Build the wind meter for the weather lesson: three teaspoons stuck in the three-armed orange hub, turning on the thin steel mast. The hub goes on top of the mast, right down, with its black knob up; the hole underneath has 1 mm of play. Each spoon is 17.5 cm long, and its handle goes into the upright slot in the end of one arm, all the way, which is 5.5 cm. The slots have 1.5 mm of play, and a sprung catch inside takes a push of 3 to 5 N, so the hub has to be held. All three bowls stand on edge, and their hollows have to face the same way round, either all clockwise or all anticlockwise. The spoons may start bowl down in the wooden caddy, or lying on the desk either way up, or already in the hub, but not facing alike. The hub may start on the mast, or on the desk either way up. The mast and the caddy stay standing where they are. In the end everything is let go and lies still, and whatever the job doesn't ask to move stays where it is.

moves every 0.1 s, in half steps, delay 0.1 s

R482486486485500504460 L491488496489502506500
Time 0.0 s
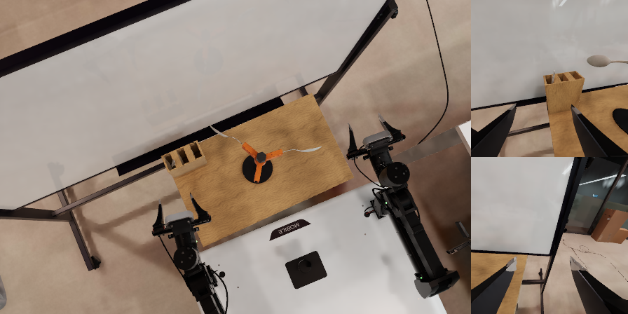C581 R599833328469508595592480532088 L460836271473515595596506526088

R464470473473498508460 L481476489477502512500
R439448454452502514460 L488476493482504512500
R425442442436506516479 L501492498491506507500
R416442433434512513491 L504504500
R416452433435516509500
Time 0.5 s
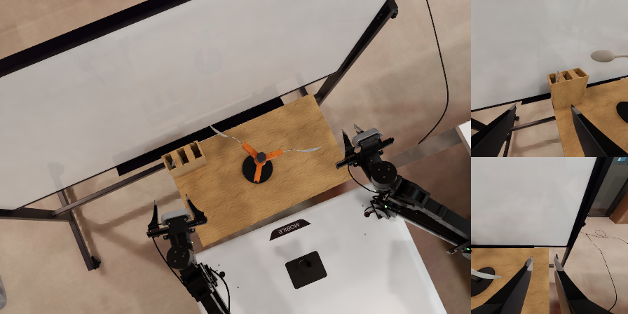C581 R583821317462535585591499541036 L458833270473523593596513524088

R408464430441520501500
R406468431445524496500
R400480433457526488500
R398488434466524483500
R392500438476520481500
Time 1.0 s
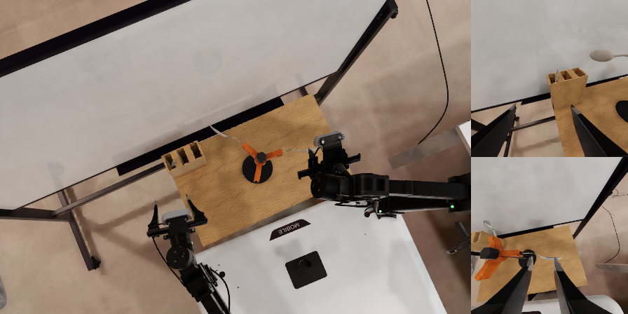C581 R556812301473569567596510527035 L458833270474524594596514524088

R389506444484516482500
R387514449494512484500
R386518451499508487500
R409516463503506488500
R433512473507504490500
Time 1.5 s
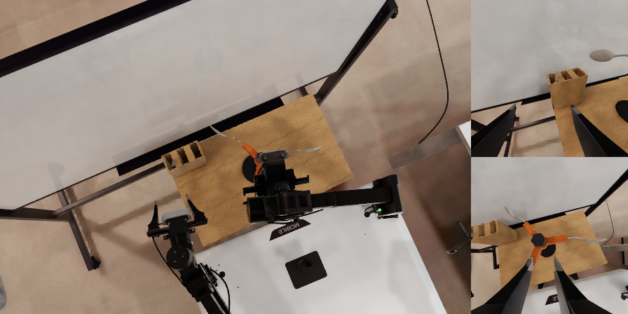C581 R525815287487578562598503518035 L458833270474524594596514524088

R473502491506502492500
R500498500505502493500
R512492507
R508494506
R508494506
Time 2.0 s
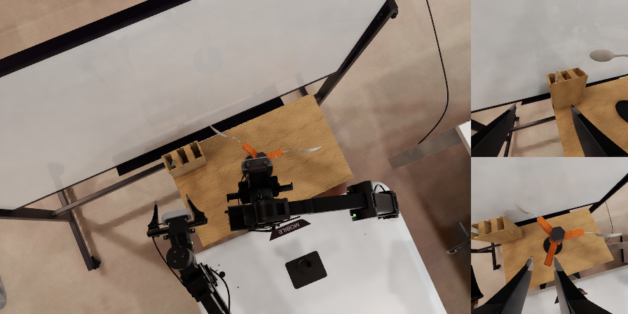C581 R518816284489578562599500517035 L458833270474524594596514524088

R508496506
R507496505
R503496503
hold
hold
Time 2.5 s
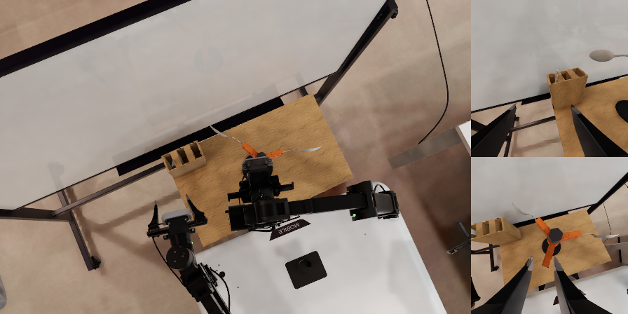C581 R519816285491577563599499516035 L458833270474523594596514524088

hold
hold
R502524501 L519488506494510499460
R504548500 L536476511485520500460
R500560500 L562462518473538502460
R492554499499500508500 L577458522462548501474
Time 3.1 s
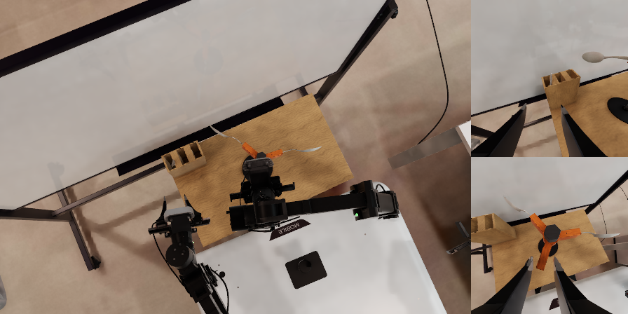C581 R521822285494576564598494516035 L462829272482529594598515514049

R494530498499496508490 L586462522458556501486
R499508497499492506490 L586470518455556503500
R505496498499486506493 L587484509455556503500
R511496496498480504500 L589490506455556503500
R514496497499472502500 L593502501455556503500
